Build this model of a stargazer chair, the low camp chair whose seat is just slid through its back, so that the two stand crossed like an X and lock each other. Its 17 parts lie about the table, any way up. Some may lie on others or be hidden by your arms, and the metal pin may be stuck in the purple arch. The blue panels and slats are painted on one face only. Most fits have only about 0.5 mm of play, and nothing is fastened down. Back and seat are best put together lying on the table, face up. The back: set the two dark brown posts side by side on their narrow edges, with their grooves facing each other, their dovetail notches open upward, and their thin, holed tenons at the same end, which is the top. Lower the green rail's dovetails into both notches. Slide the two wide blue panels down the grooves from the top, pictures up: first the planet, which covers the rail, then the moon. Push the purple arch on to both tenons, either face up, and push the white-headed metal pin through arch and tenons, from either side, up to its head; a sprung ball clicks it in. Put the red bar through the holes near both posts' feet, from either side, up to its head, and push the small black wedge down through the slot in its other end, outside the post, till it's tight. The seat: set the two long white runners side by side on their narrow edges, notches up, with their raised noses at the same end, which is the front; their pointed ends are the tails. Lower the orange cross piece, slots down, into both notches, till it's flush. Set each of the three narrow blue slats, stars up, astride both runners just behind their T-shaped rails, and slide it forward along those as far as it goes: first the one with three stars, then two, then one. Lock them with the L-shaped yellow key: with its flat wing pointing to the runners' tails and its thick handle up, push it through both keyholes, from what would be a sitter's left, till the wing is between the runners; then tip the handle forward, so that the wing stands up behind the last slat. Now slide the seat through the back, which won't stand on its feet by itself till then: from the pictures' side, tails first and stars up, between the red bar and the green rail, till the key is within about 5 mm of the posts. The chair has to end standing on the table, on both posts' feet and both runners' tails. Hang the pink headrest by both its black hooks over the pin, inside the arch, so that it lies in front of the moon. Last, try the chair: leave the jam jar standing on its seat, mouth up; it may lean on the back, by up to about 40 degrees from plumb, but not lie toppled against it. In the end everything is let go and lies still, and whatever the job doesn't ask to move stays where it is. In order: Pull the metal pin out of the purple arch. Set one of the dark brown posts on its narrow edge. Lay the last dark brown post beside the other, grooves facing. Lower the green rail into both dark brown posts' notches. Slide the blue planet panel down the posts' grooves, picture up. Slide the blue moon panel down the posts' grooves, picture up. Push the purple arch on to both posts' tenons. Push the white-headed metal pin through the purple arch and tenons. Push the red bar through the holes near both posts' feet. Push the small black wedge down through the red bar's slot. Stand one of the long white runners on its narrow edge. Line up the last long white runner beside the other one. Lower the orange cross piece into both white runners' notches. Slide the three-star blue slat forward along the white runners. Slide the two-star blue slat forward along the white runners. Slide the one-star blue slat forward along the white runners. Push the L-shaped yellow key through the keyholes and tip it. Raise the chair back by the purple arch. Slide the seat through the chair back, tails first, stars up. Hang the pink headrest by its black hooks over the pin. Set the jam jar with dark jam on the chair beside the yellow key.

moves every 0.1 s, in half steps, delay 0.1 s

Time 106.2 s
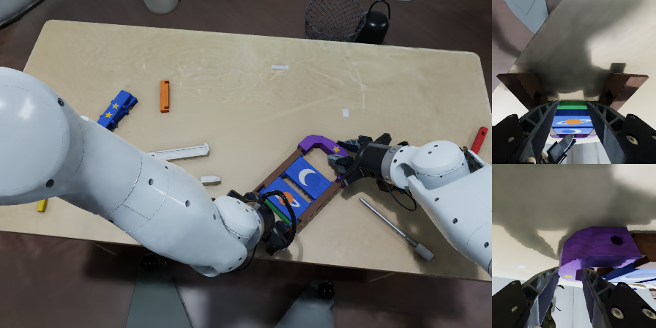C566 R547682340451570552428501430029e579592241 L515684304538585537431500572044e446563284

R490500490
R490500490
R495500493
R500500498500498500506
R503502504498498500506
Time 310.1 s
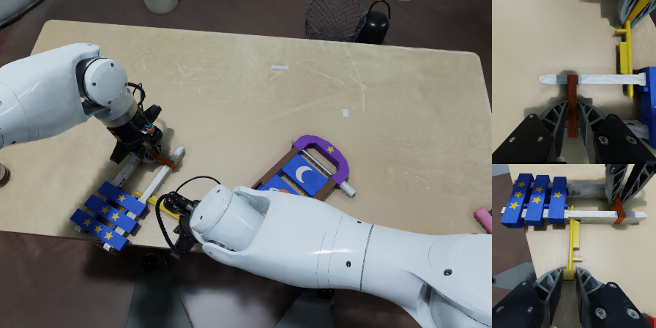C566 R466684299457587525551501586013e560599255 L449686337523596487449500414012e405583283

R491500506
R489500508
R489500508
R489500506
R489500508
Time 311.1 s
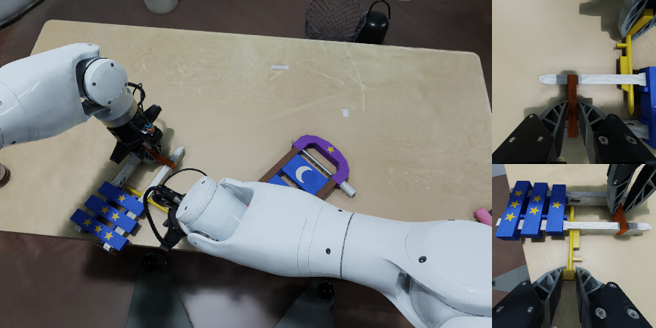C566 R460684302457587525551500586013e555598259 L449686337523596487449500414012e405583283

R489500508
R489500508
R491500506
R491500506
R491500506
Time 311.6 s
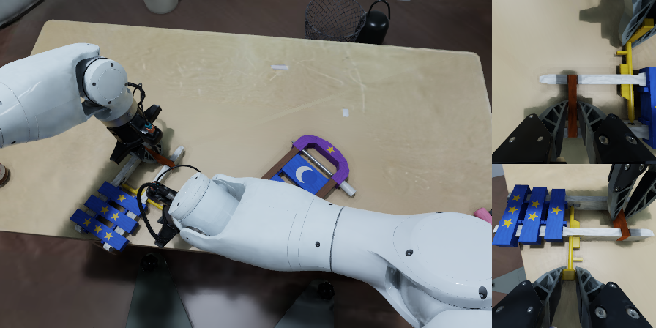C566 R458684304457587525551500586013e552597260 L449686337523596487449500414012e405583283

R491500506
R489500508
R487500508
R489500508
R487500508
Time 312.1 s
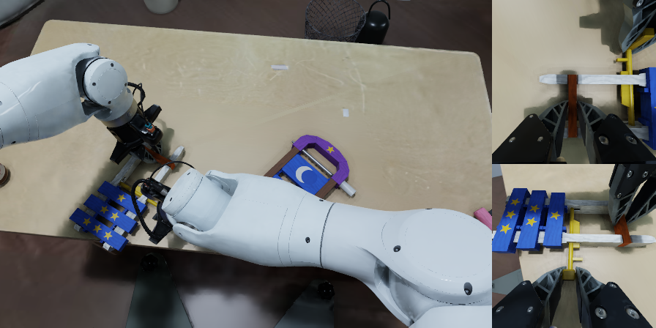C566 R455684305457587525551500586013e549597261 L449686337523596487449500414012e405583283

R487500508
R489500506e483492509
R489500506e483490509
R487500508
R489502508
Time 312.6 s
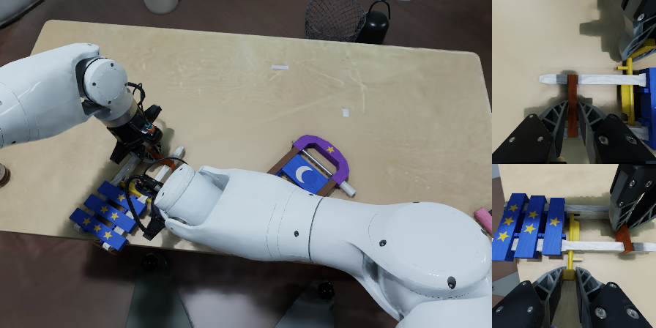C566 R452684307457587525551500586013e546596263 L449686337523596487449500414012e405583283

R493502505
R494500503
R494500503
R493500505
R496500503
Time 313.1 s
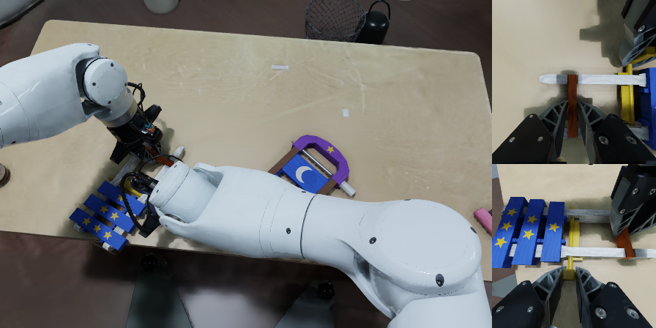C566 R450684308457587525551500586013e544596264 L449686337523597487449500414012e405583283

hold
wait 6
R499496496500500498531
R499492492500500498531
R498486490500500500523
R502486489500500500505
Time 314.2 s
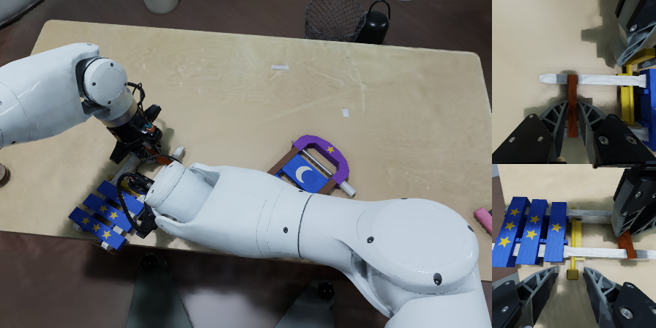C566 R450683307458587525551500586040e543596264 L449686337523597487449501414012e405584283

R502488489
R500488490
R495492487
R493496485
R493498483
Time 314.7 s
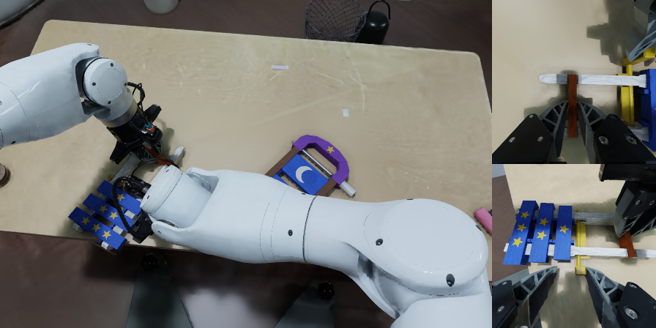C566 R449681304458587525551499586043e545596264 L449686337523597487449501414012e405584283

R493500483e497492505
R493500487e497490505
R496500489
R494500489
R493502487
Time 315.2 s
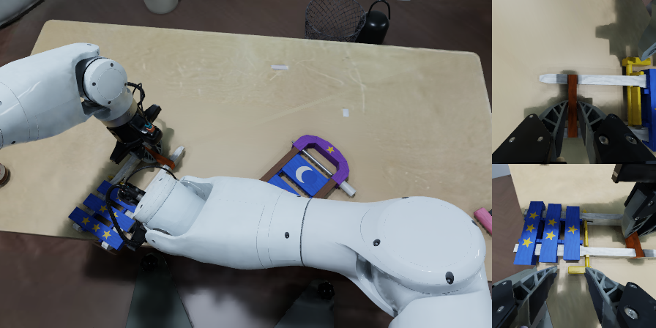C566 R447681301458587525551500586043e544595264 L449686337523597487449501414012e405584283

R496502491
R499502496
hold
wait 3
L500502498500500500514
L500502498500500500512
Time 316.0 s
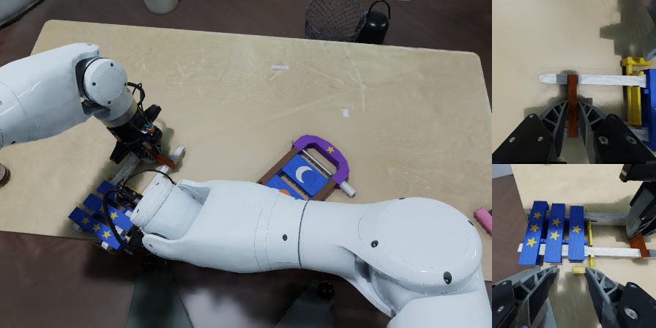C566 R447681300458587525551500586043e544595264 L449686337523596487449501414014e404583283

L500502498500500500509
hold
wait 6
R513474492 L493470503
R526448485 L487442508
R565450512503504506500 L492420510
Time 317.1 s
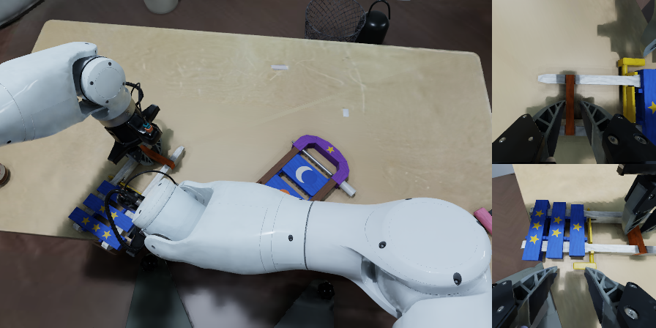C566 R450677298459588524551500586043e549593262 L447681337522597487449500414022e402580283

R604468535506508509500 L501414504
R629482545505510505500 L504412501
R623484540505508505500 L504414499
R624482544507510507500 L504446501
R626482543505510507500 L505480503
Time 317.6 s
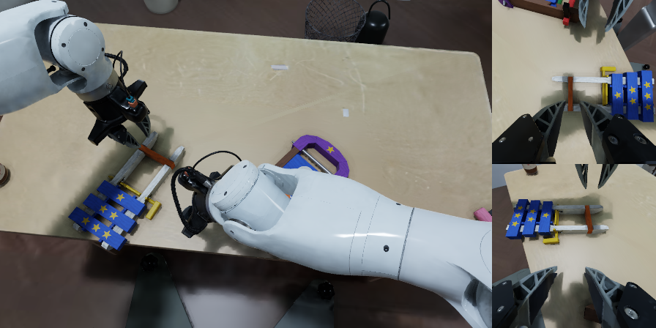C566 R479670308454583532557500582043e570586252 L447662337523597487449501414022e397572281

R626486543505510505500 L504498497
R627488547505510505500 L504500497
R627500545505510507500e543496445
R629508549507512507500e534506451
R629516545505512507500
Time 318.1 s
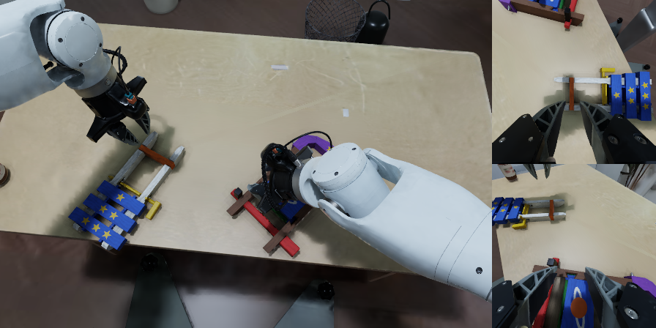C566 R512669319451578539563500578043e583582239 L447662337523597487449501414022e397571281

R629518545505512505500
R630522545505512505500
R630522543505510505500
R630528545505510505500
R629534545503512506500
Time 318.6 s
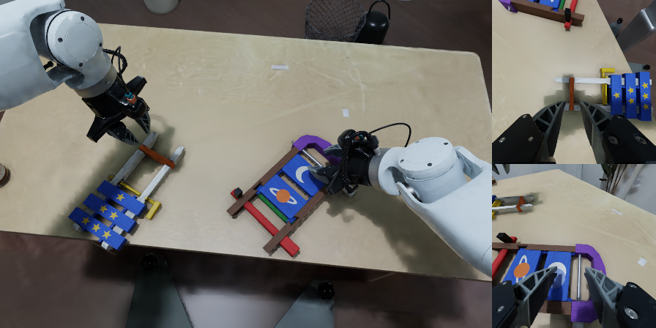C566 R544673331449572547569501572043e585584234 L447662337523597487449501414022e397571281

R576524524500508502500
R526508509
R494498503
R496498503
hold
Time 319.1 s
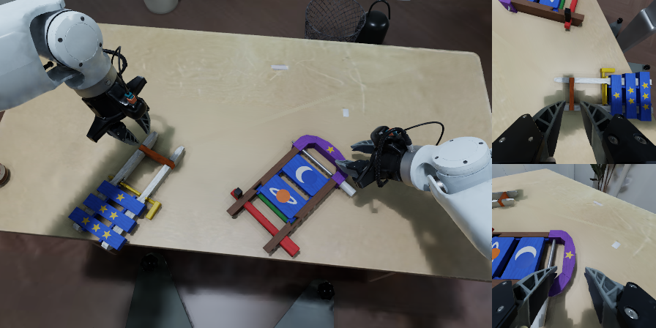C566 R553677334450572549571501570043e583587237 L447662337523597487449501414022e397571281

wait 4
R487512508
R477524517502502502500
R474526515
R487518507
R491512508
R492512510
